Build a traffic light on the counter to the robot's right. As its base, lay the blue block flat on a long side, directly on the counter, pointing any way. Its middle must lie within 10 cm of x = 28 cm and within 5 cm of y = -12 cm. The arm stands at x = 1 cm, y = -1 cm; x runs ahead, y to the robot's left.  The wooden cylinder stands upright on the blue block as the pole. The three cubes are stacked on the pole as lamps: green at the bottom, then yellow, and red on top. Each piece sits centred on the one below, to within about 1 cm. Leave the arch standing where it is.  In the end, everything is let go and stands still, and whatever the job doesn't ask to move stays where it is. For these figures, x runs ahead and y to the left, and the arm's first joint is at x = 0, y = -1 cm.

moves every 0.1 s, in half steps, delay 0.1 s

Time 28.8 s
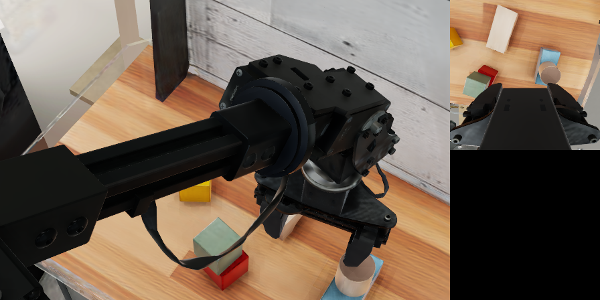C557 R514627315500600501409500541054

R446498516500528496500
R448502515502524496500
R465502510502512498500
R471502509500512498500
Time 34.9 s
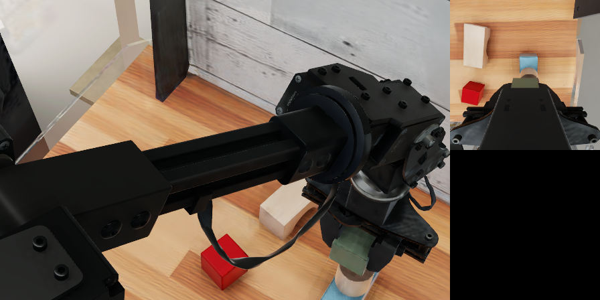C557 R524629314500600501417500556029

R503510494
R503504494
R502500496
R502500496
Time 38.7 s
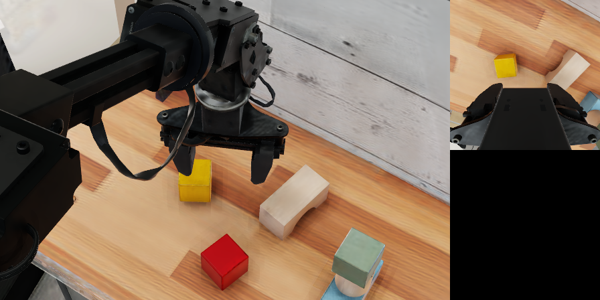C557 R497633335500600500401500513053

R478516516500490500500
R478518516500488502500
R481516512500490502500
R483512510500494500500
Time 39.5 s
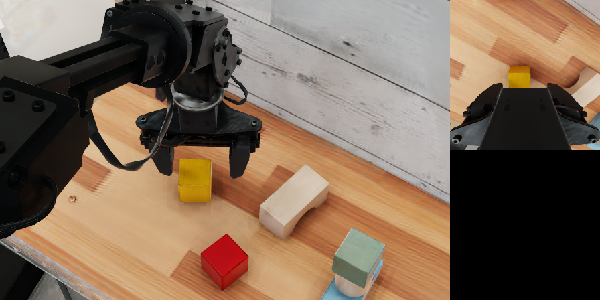C557 R493638339501600500400501505053

R489508505
R492504503
R491500505
R494500503
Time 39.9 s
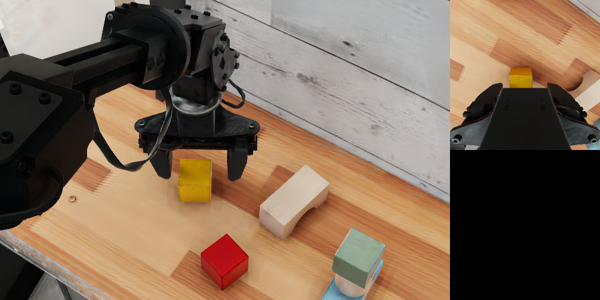C557 R493640339501600500400501504053

R494500503
R496500504
hold
hold
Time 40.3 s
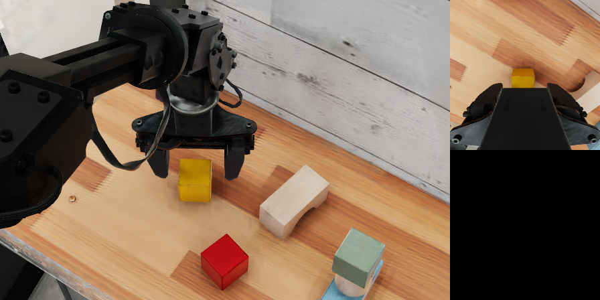C557 R492640340500600500400500503053

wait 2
R500510500
R498520500500502500500
R498518500
R498518496
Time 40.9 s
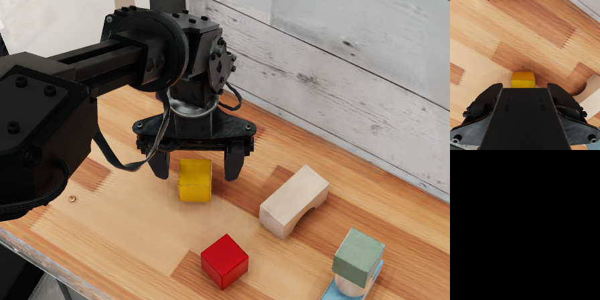C557 R492642340500600501400500503053

R500516498
R500516498
R500512498
R500512496498502500500
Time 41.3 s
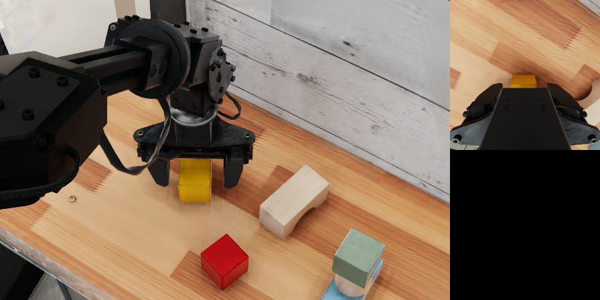C557 R492645340500600501400500503053

R500514496
R498512496
R500506498500502500460
R500502498500502500460
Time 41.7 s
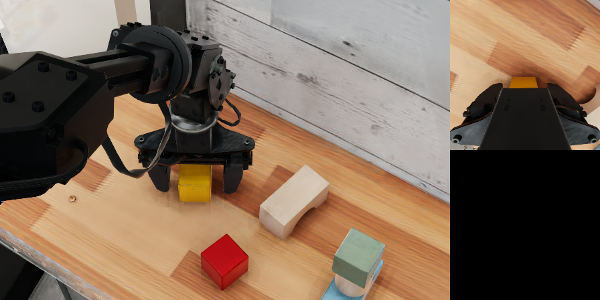C557 R492647340500600500400500503047

R500500498500502500460
R500500498500502500473
R500500498500502500473
R500500498500500500473
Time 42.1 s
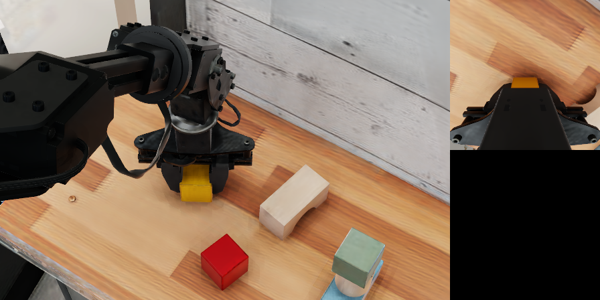C557 R492647340500600500400500504028

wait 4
R502480500500502500490
R506458503502504498490
R526436485502516498490
R545416473504528498490
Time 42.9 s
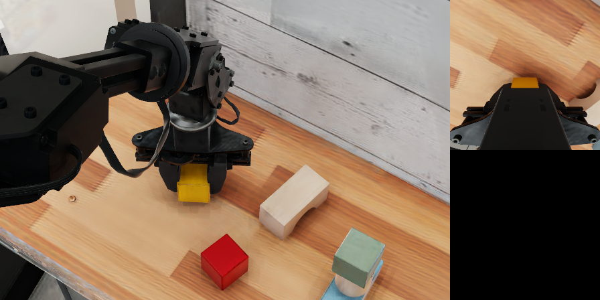C557 R491644339499600499400499506028

R565418457504534498490
R580426444502536496490
R576440448502532496490
R569450453502526496490
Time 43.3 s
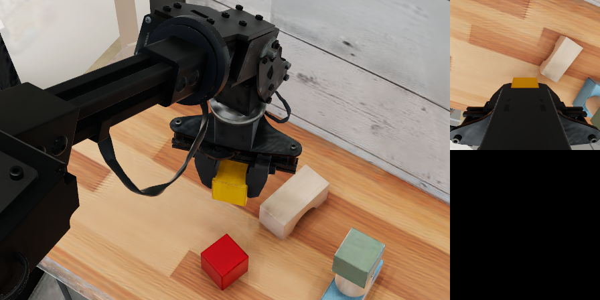C557 R502630330498600499404499527029

R563456454500522496490
R563458454500524496490
R559464456500522496490
R553470459500518498490
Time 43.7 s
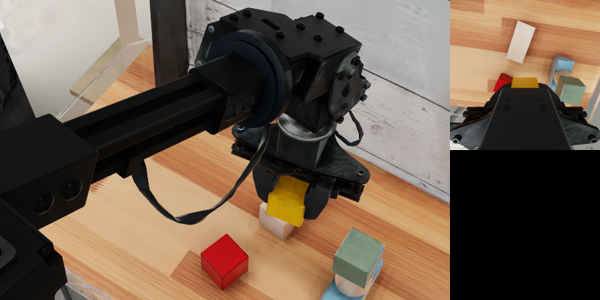C557 R512624322498600500410499543029

R535478476500510496490
R530488479500508498490
R528494479498508500490
R529496477498510500490
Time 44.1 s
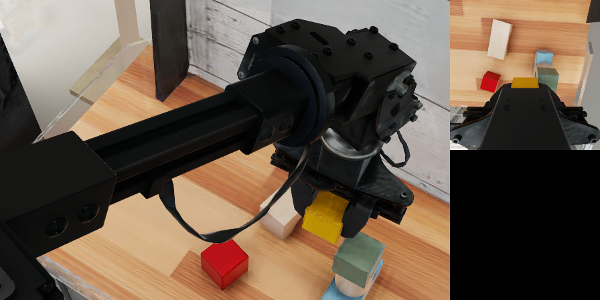C557 R518621317499600501414499550029

R524496480498508500490
R520496484
R515504488498502498490
R513508491
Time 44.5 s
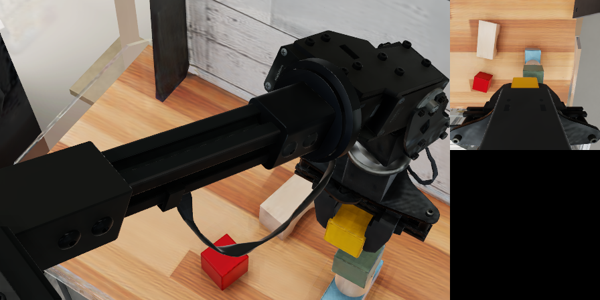C557 R522621314499600501416499554029

R511510493498502498490
R511512495
R509510493
R507504493
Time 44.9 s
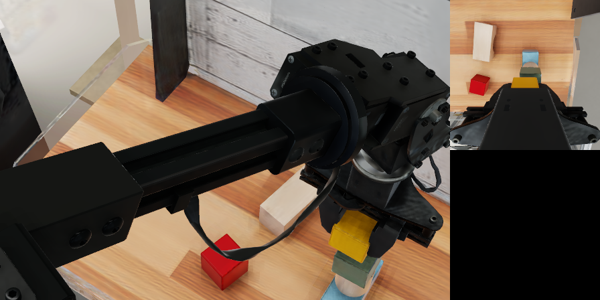C557 R523622314499600501416499555029

R507500495
R507500495
R507498495
R507498495
R504500496
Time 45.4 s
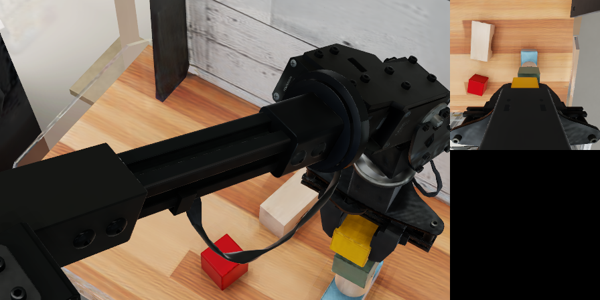C557 R523623314499600500417499555029

R504498498
hold
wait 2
R502506500
R504510498
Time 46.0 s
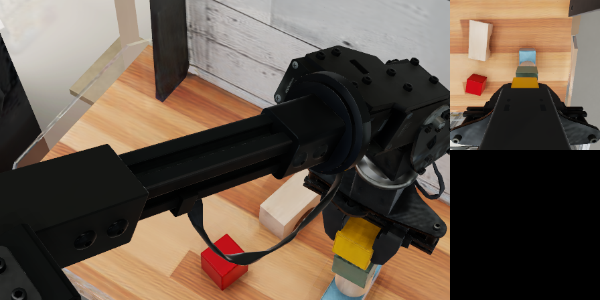C557 R523623313500600500417500555029

R502510500
R502508500
R500504500500500500518
R500502500500500500518
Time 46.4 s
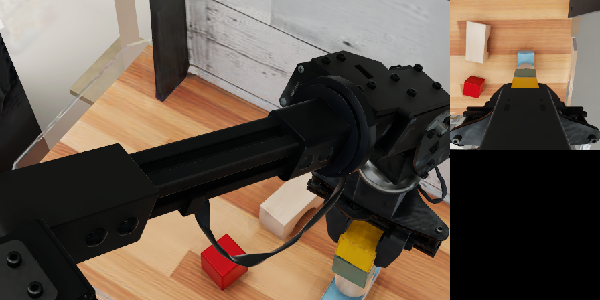C557 R524624313500600500417500555029

R500502500500500500516
hold
hold
hold
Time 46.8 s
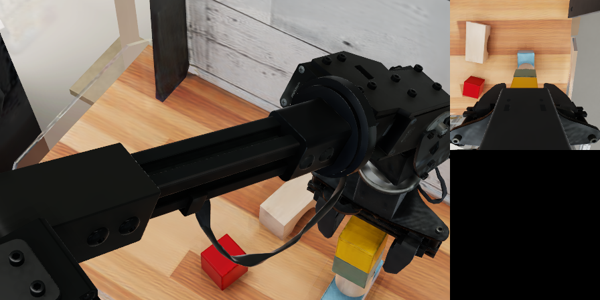C557 R524625313500600500417500555046

hold
R498482500
R498462500502500498500
R494444499502504498509
R494430503502508496508
R472446497502510496505
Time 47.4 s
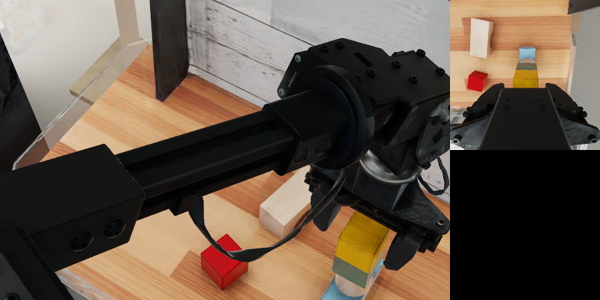C557 R523619313499600499417499556051

R449470491502510498500
R435500489500510498500
R430522495502510498500
R444524498502506496500
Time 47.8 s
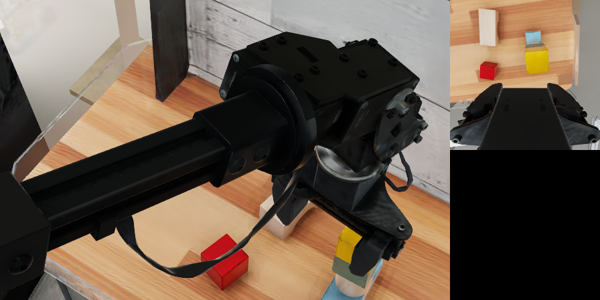C557 R515617310499600500424500565054

R453532509502508498500
R454544519500510500500
R452550519498508504500
R459548526498506502500
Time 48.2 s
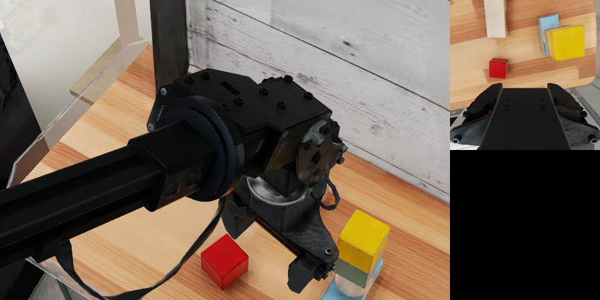C557 R506624311501600501429500571054

R469544529498508502500
R473538527500506502500
R482522514
R487520513500502502500
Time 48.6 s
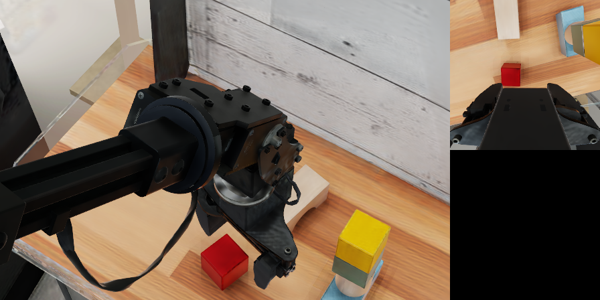C557 R501632315501600500433501574054

R488520515
R486522515500504502500
R487516513
R489514511500504502500
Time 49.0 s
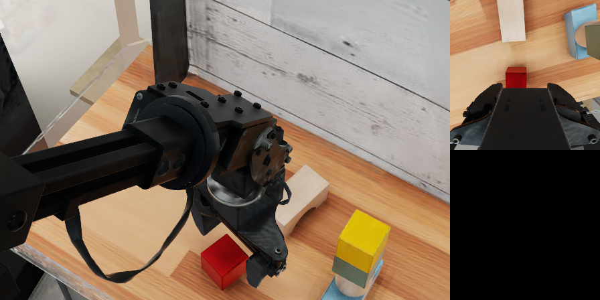C557 R500636317502600500434501575054

R491514509
R491514507
R491514507
R491512507
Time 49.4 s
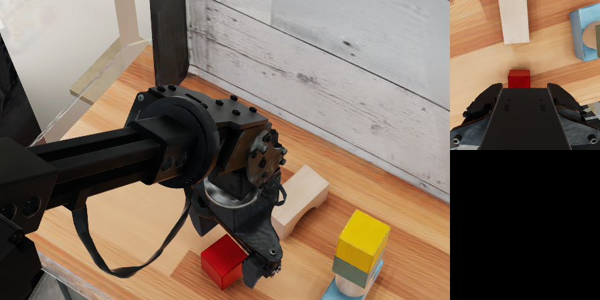C557 R500638318502600500435501576054

R491506505
R491502505
R493500505
R493500505
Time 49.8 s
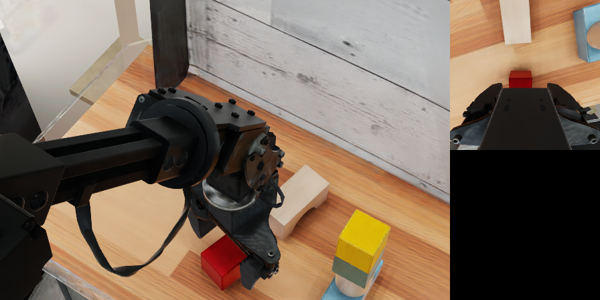C557 R499639319501600500435501576054

R493500505
R493500505
R496500504
hold
hold
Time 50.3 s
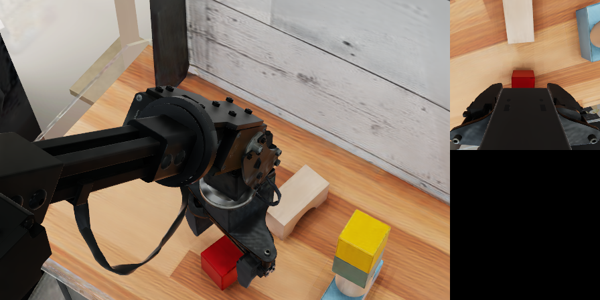C557 R499640319501600500435500576054

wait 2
R500512500500502500500
R500520498
R498518496
R498516498
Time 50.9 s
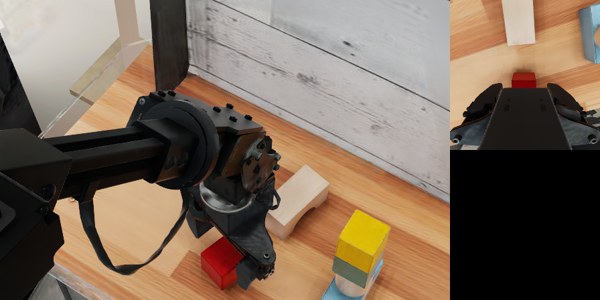C557 R499642319501600501436500577054

R500516498
R498516498
R498512498
R500512498
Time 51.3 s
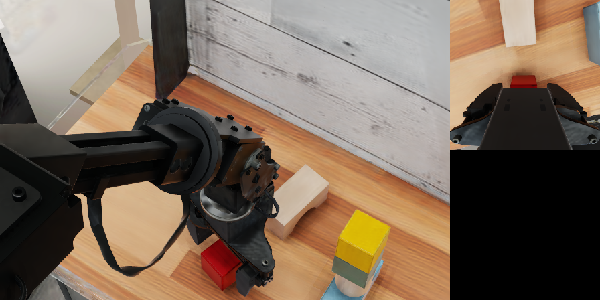C557 R499645319501600500436500577054

R500514498
R498510498
R498504498498500502460
R500502498498500500460
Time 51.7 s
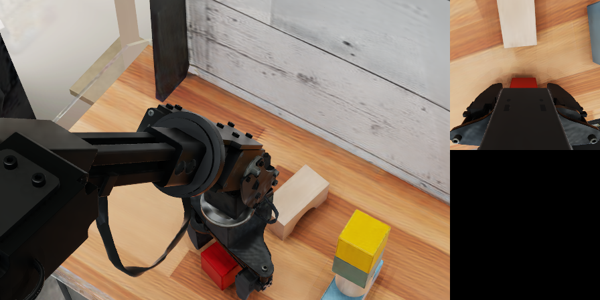C557 R499647319501600500436500577047

R500500498498500500460
R500500500500500500472
R500500500500498500472
R500500500500498500472
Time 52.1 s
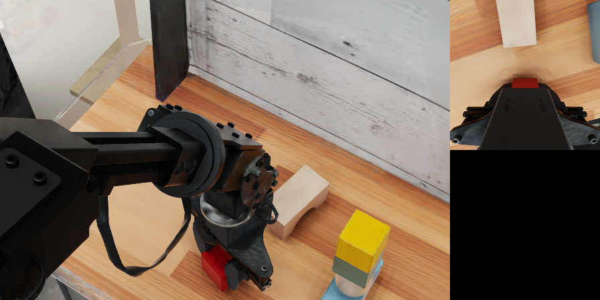C557 R499647319501600500437500578029

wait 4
R502480502500498500490
R502462502502496500490
R508436499502490498490
R520408502505488494490
R532396499507486495490
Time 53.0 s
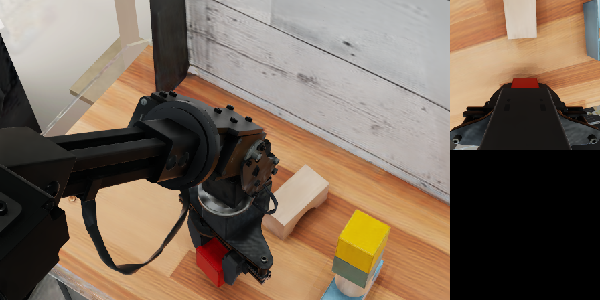C557 R498640318498600498433501574029

R541392496506482497490
R562404488504486496490
R576418482502486496490
R577444478502490498490
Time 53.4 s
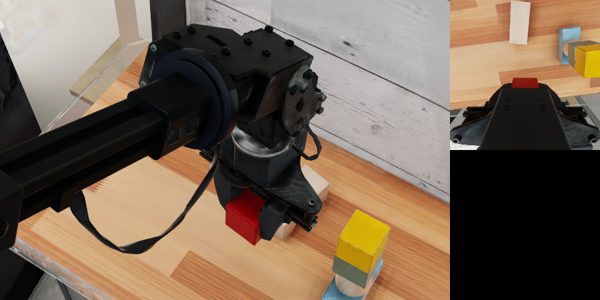C557 R505621318499600499422500563029

R568464481502494498490
R554478482500496500490
R532490487
R527498489500500500490
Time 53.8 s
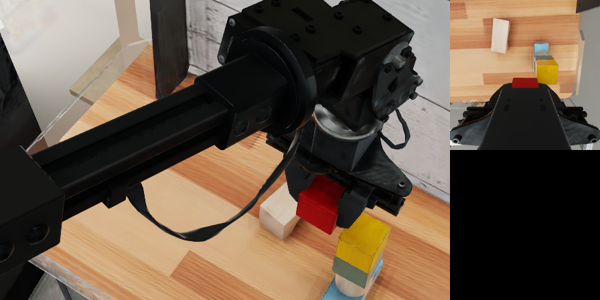C557 R517613316500600501418500558029

R529498489
R532498487500498500490
R527500489
R519500490
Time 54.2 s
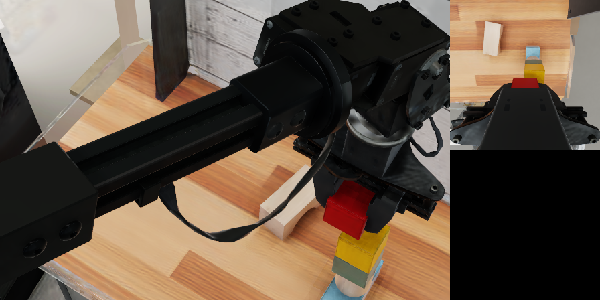C557 R521613314500600501417500555029

R511504493
R507508495
R509512495500500498490
R507514495
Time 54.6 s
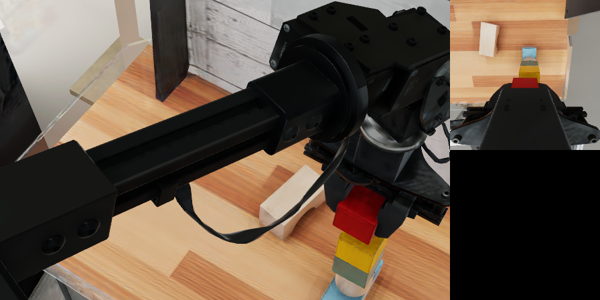C557 R523614314500600500417499555029

R507510495
R505506494
R507502495
R505500494
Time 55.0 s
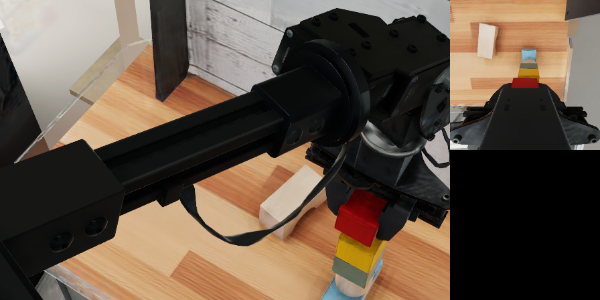C557 R523615314500600501416500555029

R505500492
R505500494
R504500496
hold
hold
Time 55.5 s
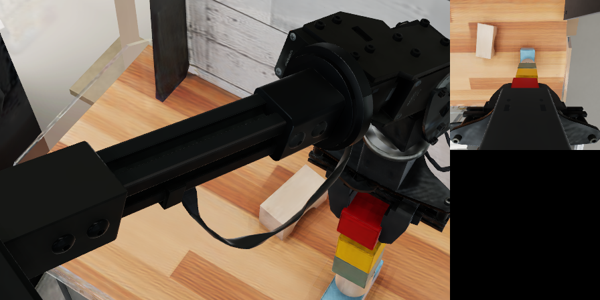C557 R524616314500600501417500555029

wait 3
R500504498
R500508496
R502510498
R502508500
R500504500500500500518
